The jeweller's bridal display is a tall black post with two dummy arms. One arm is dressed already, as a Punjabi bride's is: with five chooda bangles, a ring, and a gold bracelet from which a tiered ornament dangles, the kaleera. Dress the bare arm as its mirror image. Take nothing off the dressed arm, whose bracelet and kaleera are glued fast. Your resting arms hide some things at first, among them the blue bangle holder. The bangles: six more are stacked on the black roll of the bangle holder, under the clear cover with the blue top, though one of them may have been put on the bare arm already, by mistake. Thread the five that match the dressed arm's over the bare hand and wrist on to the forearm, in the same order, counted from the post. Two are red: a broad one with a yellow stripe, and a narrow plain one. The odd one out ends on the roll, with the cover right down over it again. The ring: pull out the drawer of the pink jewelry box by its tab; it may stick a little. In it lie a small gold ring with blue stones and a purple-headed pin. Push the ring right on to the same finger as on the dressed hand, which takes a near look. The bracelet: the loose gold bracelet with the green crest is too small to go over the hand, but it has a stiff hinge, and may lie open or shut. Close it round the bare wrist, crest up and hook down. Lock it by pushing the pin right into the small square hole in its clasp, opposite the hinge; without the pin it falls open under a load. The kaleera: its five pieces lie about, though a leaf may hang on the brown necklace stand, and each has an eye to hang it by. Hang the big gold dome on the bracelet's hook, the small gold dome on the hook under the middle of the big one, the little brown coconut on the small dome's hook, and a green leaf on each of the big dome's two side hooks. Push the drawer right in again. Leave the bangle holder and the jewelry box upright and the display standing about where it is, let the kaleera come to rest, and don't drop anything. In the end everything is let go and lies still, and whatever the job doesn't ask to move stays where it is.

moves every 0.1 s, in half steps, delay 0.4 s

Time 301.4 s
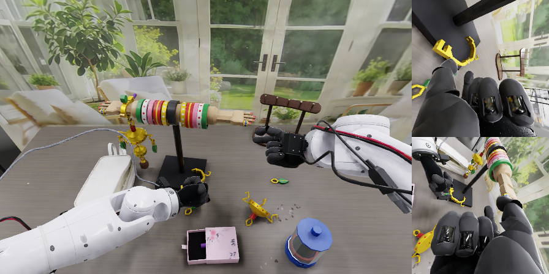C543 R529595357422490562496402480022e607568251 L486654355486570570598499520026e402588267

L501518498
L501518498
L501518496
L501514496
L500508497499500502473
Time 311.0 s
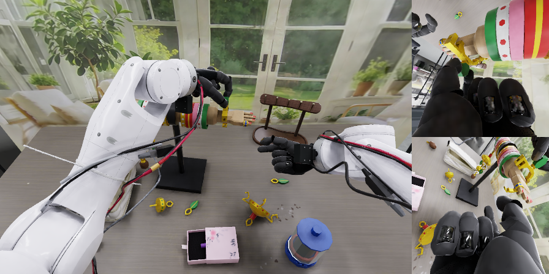C543 R534603355416490553499402481022e608566250 L510580376570570487514504599015e437585283

L497508498
L497504500
L497504500
L497504500
hold
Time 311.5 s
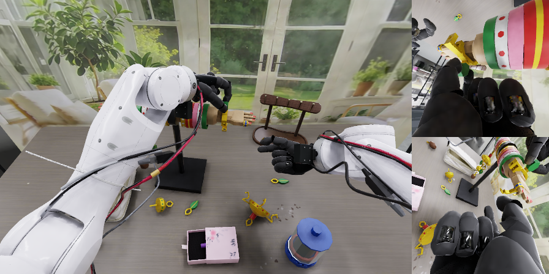C543 R534603355416490553499402481022e608567250 L510583375570570487514505599015e436586282

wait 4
R488512523497504510500
R475524548498506520500
R466532557495508524500
R467534560494508525500
R465530561494508528500
R470530555495508524500
R469530554495508524500
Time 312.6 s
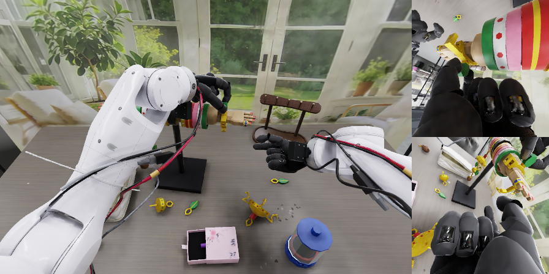C543 R530606362420482557509402482022e603571254 L510584375569571487514504599015e436587282

R465530559494508528500
R470526548495508524500
R472526549494510525495
R469528557494510533495
R475520538495506521495
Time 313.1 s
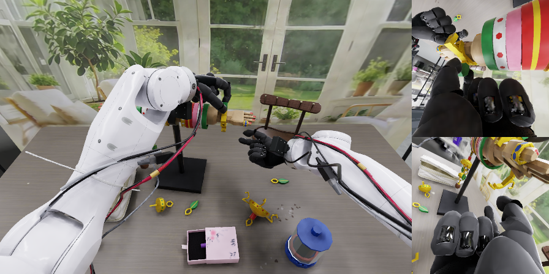C543 R523613376430467563531406485022e590580264 L510584375569571487514504599015e436587282

R478518534495508521495
R475516541495510531495
R472520542491512536495
R476516537491512536495
R480508528493512537495
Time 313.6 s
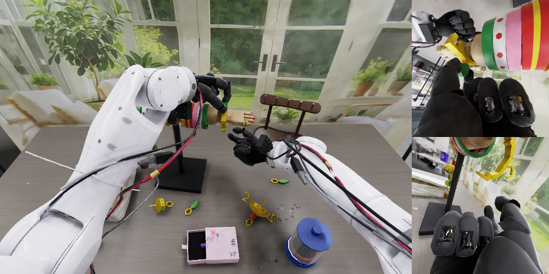C543 R517618387443455569549414485015e575584273 L510584375569571487514504599015e436587282

R480508520491512536500
R485502511491512536500
R489498505493512537500
R494494495493512537500
R495494489491512536500
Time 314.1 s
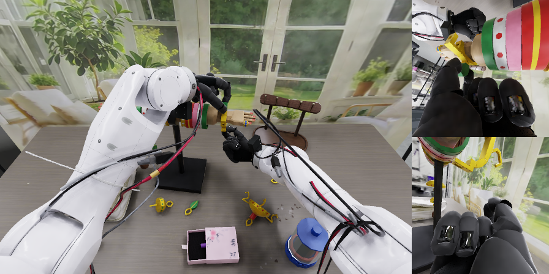C543 R512621395467445577573433484000e560585279 L510584375569571487514504599015e436587282

R498488482493510537500
R504486478493510537500
R505484476493512537500
R504482474493512537500
R501492481496506522500
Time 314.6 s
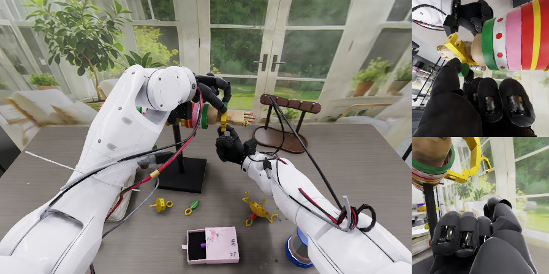C543 R511618394494443582588459478000e554589277 L510584375569571487514504599015e436587282

R500500490500502507500
hold
hold
hold
hold
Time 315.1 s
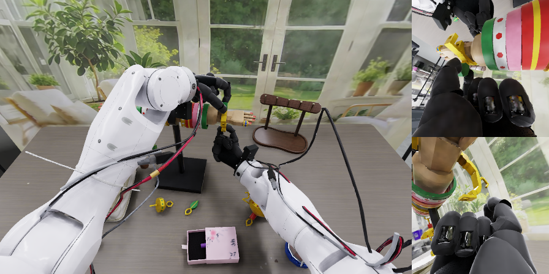C543 R512615390512447584594478473000e555597268 L510584375569571487514504599015e436587282

R493486483
R489472467499498502500
R492478453486498505500
R496494448472500504500
R495488445469500505500
R494480446471498506500
R495472452471498506500
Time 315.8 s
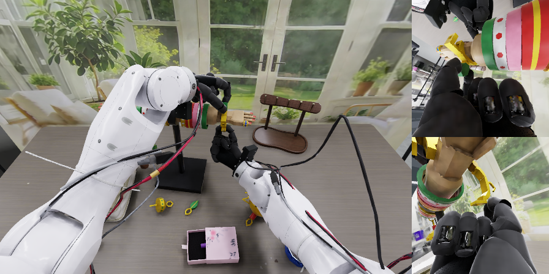C543 R510612385512452587594478474000e558600261 L510584375569571487514504599015e436587282

R497466456469498505500
R497458460469500505500
R497452466471500506500
R497448473471498506500
R498446482471498506500
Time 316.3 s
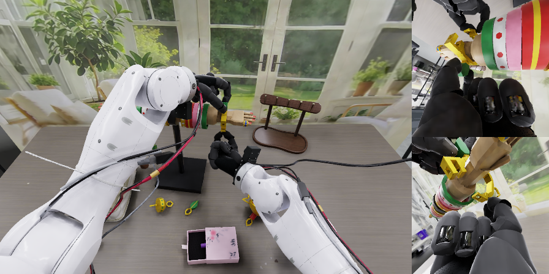C543 R509610375513477596595475481000e565604248 L510584375569571487514504599015e436587282

R498468482486500502500
R498492482503500500500
R497512480
R497514488
R498512489
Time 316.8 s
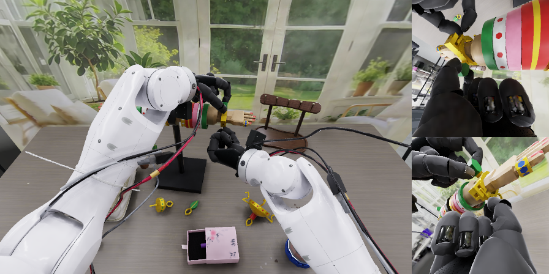C543 R508600367514506599596475488000e567604245 L510583375570571487514504599015e436587282

R498510489503500500500
R497514488
R495516486
R497512488503498500500
R498510489
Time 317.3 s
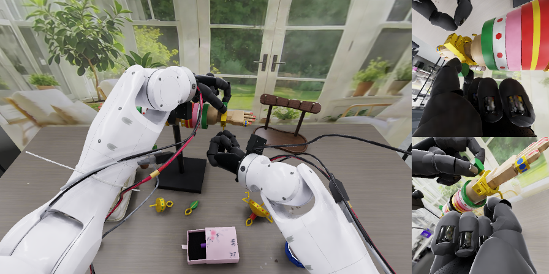C543 R508602364514503599596476487000e568605242 L510584375569571487514505599015e436587282

R500510493
R498504496
hold
hold
hold
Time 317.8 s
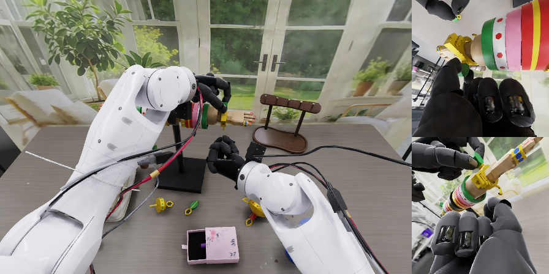C543 R508604362513501599596476487000e568605240 L510584375569571487514505599015e436587282

hold
R504496488511502488500
R505488476524506478500
R502488467527504473500
R502490467527502473500
R503492468527502473500
R503492468526500474500
R503492468528500476500
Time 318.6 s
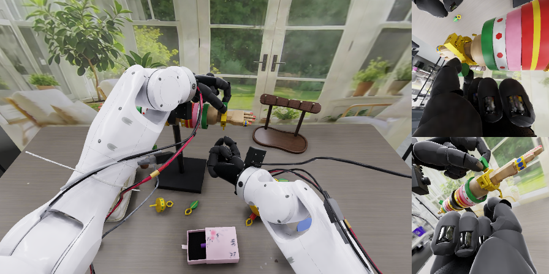C543 R509602359516488598593467481000e571605237 L510584375569571487514505599015e436587282

R505492469529500474500
R501494468528498476500
R502494470528496476500
R504494471529496474500
R506496472527496473500
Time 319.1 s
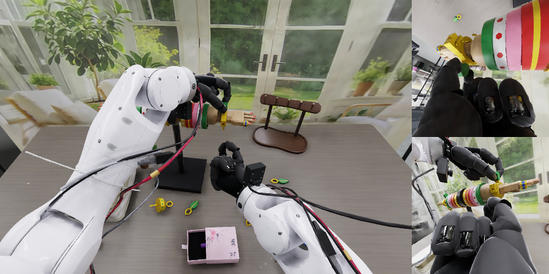C543 R510598351511457590581452467000e578603231 L510584375569571487514505599015e436587282

R506498472526494474500
R506498475528494476500
R506500475528494476500
R506500475526494474500
R506502475527492473500
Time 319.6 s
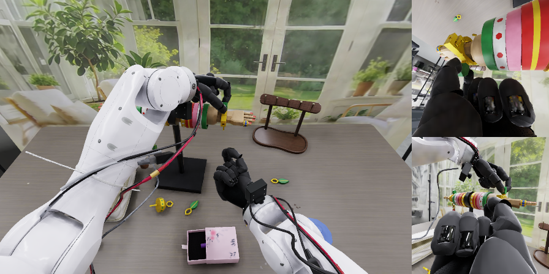C543 R511595343495434575571445456000e585599228 L510584375569571487514505599015e436587282

R505500476529492474500
R505502479526490474500
R505500479526490474500
R507500480527490473514
R504502481527490473514
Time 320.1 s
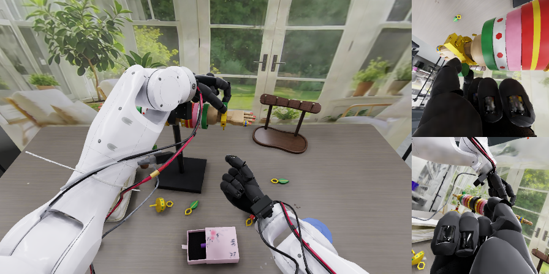C543 R511593337476421556562443446000e590595228 L510584375569571487514505599015e436587282

R505502484526488474509
R503504482526488474500
R505504484526488472500
R503504482526488472500
R503504485524488473500
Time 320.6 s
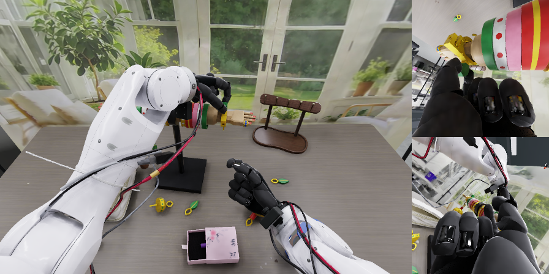C543 R512593331453418533555444438010e596590229 L510584375569571487514505599015e436587282

R502506484524486473500
R502508484524486473500
R501508486524486473500
R499510487524486470500
R499510487524486470500
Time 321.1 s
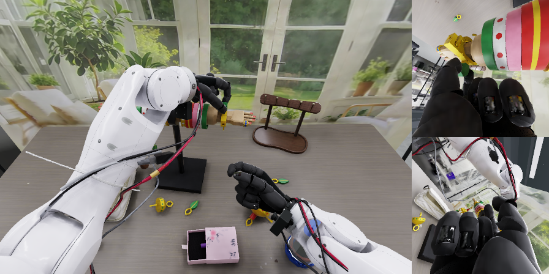C543 R511594325430429505549446431010e601584232 L510584375569571487514505599015e436587282

R498512489523486472500
R498512489521488471500
R498514489522488469500
R495514486522486469500
R492516487521486471500
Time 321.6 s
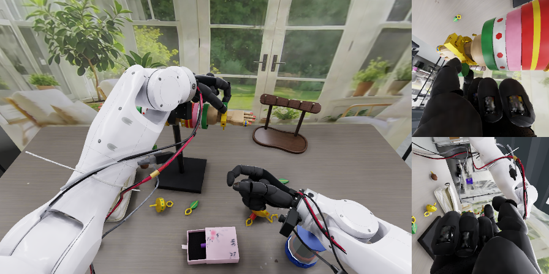C543 R510597321416448483546449427010e604580236 L510584375569571487514505599015e436587282

R491516489521486471500
R491518491519486470500
R491518491519488470500
R490520490521488468500
R488522489521488468500
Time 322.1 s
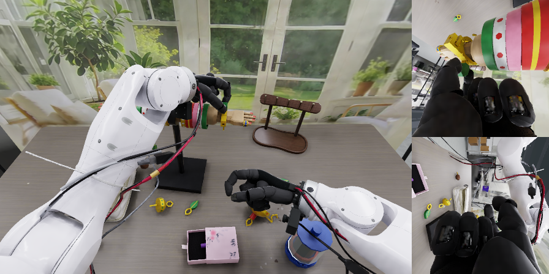C543 R509602317409477465542452423011e606576239 L510584375569571487514505599015e436587282

R487522491519488470500
R486524492519490470500
R486526492519490470500
R483526493519490470500
R481530492521490468500
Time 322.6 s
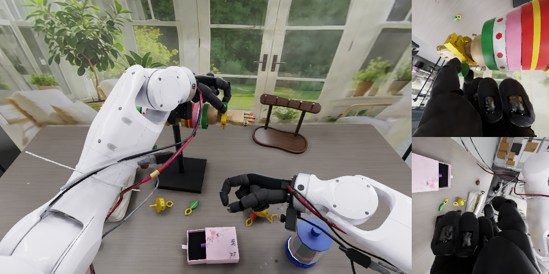C543 R506610314413514453536455419011e607573242 L510584375569571487514505599015e436587282

R479530492521492468500
R479532492519492470500
R477532491519492470500
R477536494519494470500
R475538494519494470500
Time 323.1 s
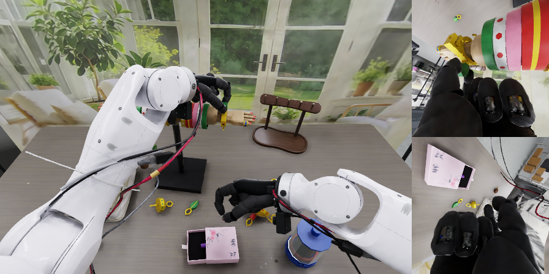C543 R504618312424544452530459414011e606573246 L510584375569571487514505599015e436587282

R475542494519496470500
R473542493519496470500
R471544492521496468500
R470546493522498469500
R470548493521498471500
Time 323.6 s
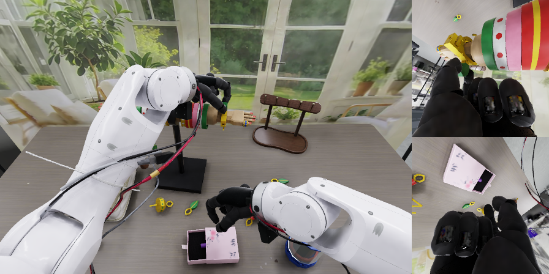C543 R500628312444573460523468408011e602576251 L510584375569571487514505599015e436587282

R472552494521498471500
R474550498520500472500
R476546495518500478500
R481538499515500483500
R490522497507500490500
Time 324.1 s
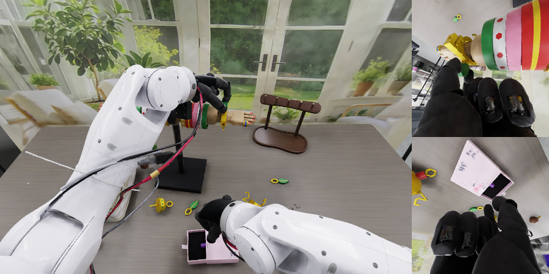C543 R496641311468592477516481403011e593582259 L510584375569571487514505599015e436587282

R492516501506502492500e478520496
R492516504509502491500e476524492
R490522497506502492500
R491518499505502494500
R493516500506502495500
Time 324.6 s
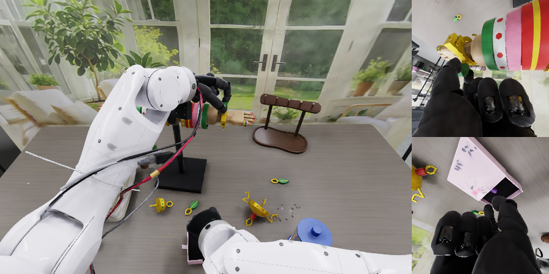C543 R492649312484598491513493401011e584586264 L510584375569571487514505599015e436587282

R494514501507500493500e482522484
R496516499506500492500e480526480
R495516496
R496508499
hold
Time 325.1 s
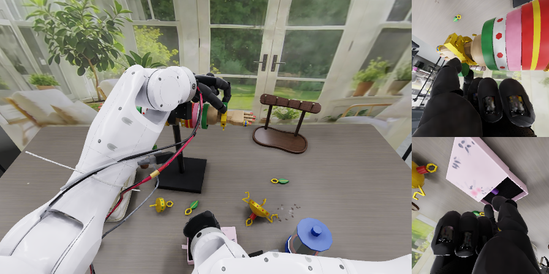C543 R491653312490599497511498401011e579590264 L510584375569571487514505599015e436587282

hold
hold
hold
hold
hold
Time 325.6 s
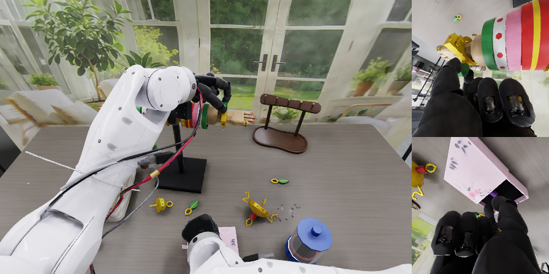C543 R490655312492600499511500401011e577593262 L510584375569571487514505599015e436587282

R501512498501510496500
R504520498502516494500
R499524494501514496500
R501520496500506497500e482528467
R500518497e489530457
R502518494
R502516497
R500514500
R501514498e491516471
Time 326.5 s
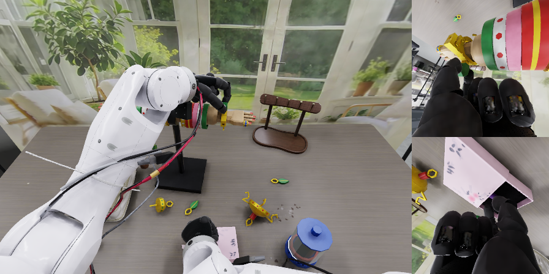C543 R490659312496600501502501400011e572597259 L510584375569571487514505599015e436587282

R500508497500502500495e492516474
R501506496497502500495
R501502498498500499495
R501502498500500500495
R501502498500500500495
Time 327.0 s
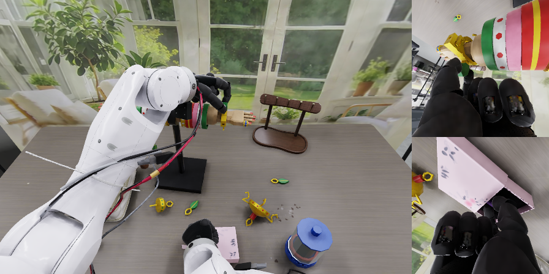C543 R490662312496600501502501400010e571600254 L510584375569571487514505599015e436587282

R501502498500500500495
R503502500498500499507
hold
hold
hold
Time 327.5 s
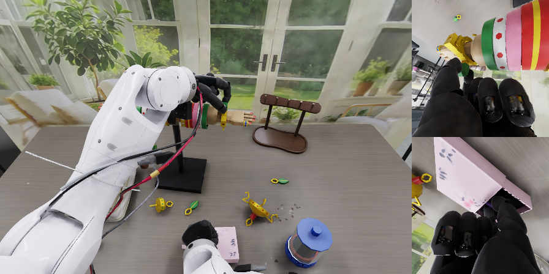C543 R490662312496600500502501400009e571600253 L510584375569571487514505599015e436587282

hold
R496500499
R488500499
R484500498
R481500499e481514482
R481500499e481516479
R481500496
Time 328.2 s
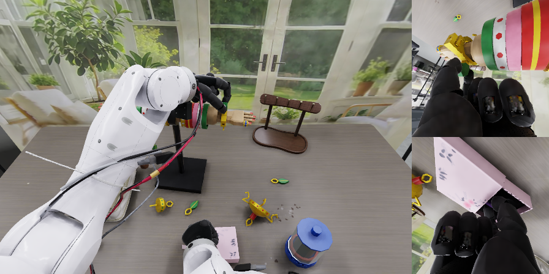C543 R490662312496600500502500400009e570601253 L510584375569571487514505599015e436587282

R488500496
R492500497
R497500498
R497500498
R497500498
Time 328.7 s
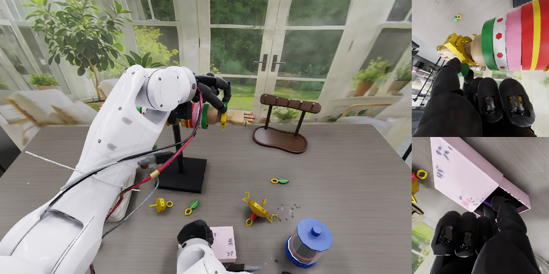C543 R487662312496600500502500400009e567603251 L510584375569571487514505599015e436587282

R497500498
R497500498
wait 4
R497500500501500506500
R496500499501500508500
R496500499
R490500500
R486500499e482510487
R490500500e485510484
R494500501
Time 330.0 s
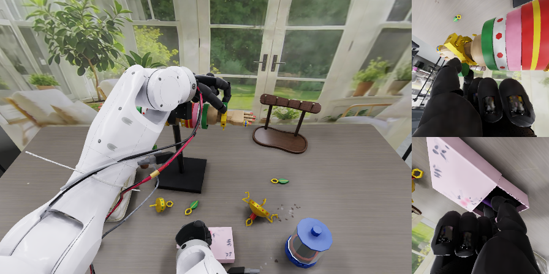C543 R485662312493600501502501400009e567603250 L510584375569571487514505599015e436587282

hold
hold
hold
hold
R499500502500500500514
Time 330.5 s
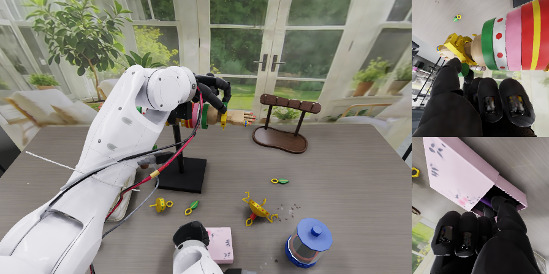C543 R484662311493600500502500400009e565604248 L510584375569571487514505599015e436587282

R500500500500500500513
R502500501500500500506
hold
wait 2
R516498499
R530494499
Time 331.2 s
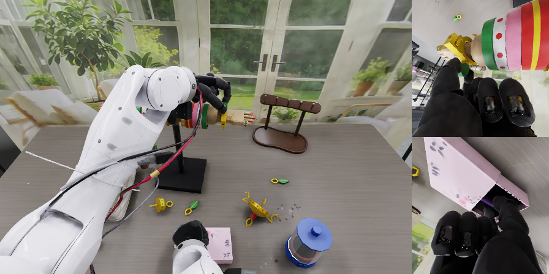C543 R483662312492600501502501400014e566604248 L510584375569571487514505599015e436587282

R532496503
R525496506
R521496505
R523496506
R523496506
R523496506e512498487
R501488506e497502493
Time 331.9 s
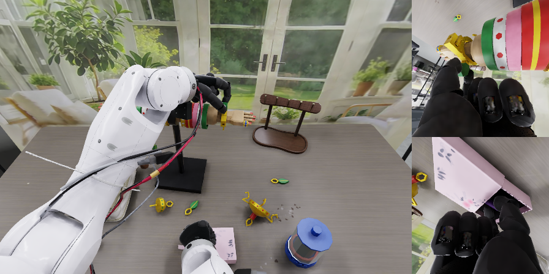C543 R489662311493600500502500400015e570603247 L510584375569571487514505599015e436587282

R482478504
R479478505
R487482508
R495490506
R495492506
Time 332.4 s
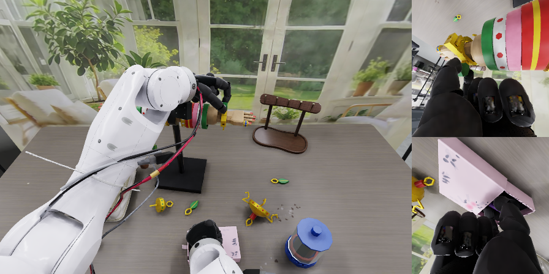C543 R492662311493600499502499400015e572603246 L510584375569571487514505599015e436587282

R495492506
R497492508
R498494506
R498496503
hold
hold
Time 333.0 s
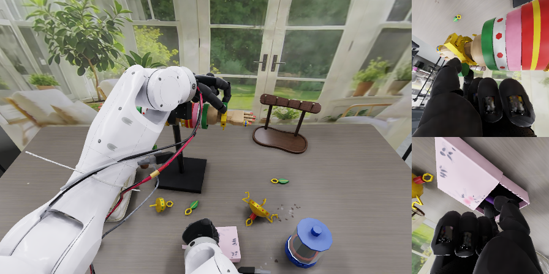C543 R490660312493600499502500400015e571603246 L510584375569571487514505599015e436587282

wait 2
R500504497499492504500
R499510494500482507500
R507514493499484504500
R509518494497494500500
R505518496
R504514495
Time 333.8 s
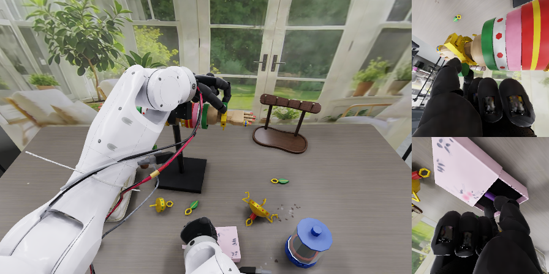C543 R488659312489599500508501400015e572603246 L510584375569571487514505599015e436587282

R501508496498498499495
R501504496500498500495
R502504497500500500495
R504506495498500499495
R502506497498500499495
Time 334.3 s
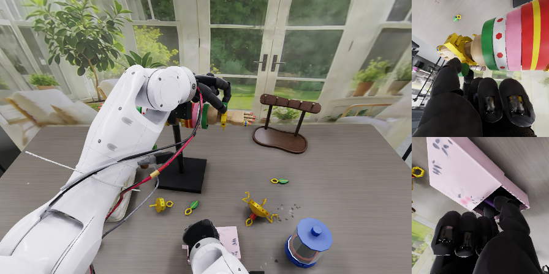C543 R489662312489599499511501401015e574602245 L510584375569571487514505599015e436587282

R502504497498500499495
R502504497498500499495
R502504497498500499495
R501504498498500499507
R501504498
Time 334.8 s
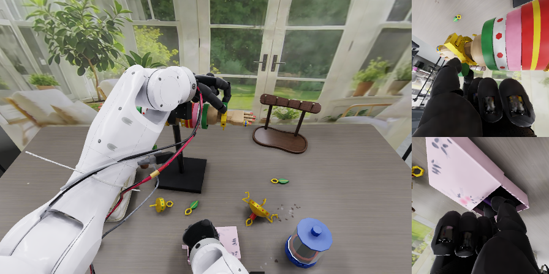C543 R489662312489599500511501401008e574602245 L510584375569571487514505599015e436587282

R501504498
R501504498
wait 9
R497500498
R491500499
R484496498499500509500
R481494499500500517500
R484492498500500517500
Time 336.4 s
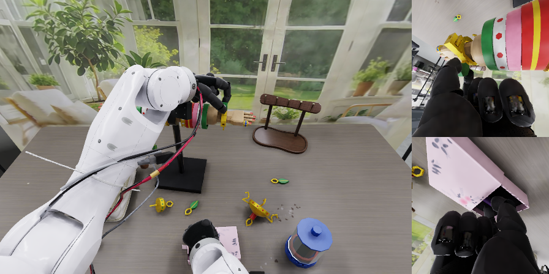C543 R489662312489599499511500401008e574602245 L510584375569571487514505599015e436587282

R493492500500500510500
R490492500500500507500
R486490502500500510500
R483488503501500513500
R488490503503500510500
